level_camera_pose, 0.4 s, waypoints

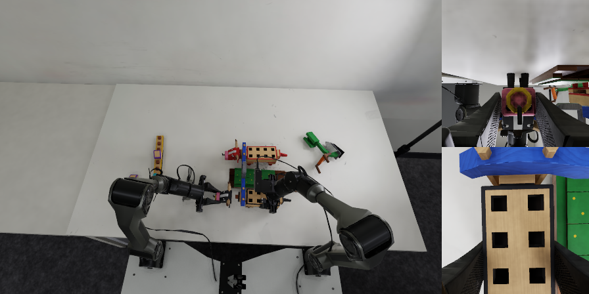R 156 930 281, -34 94 2, 7 0 100, 63. L -24 943 290, 86 50 -5, 7 0 100, 35. Camera 996, -1 88 48, 100 1 0
R539732320466594502507500600063 L494736322586550495507500600035

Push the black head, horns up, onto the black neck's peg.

R539732320466594502507500600022 L497736323586551495506499600000
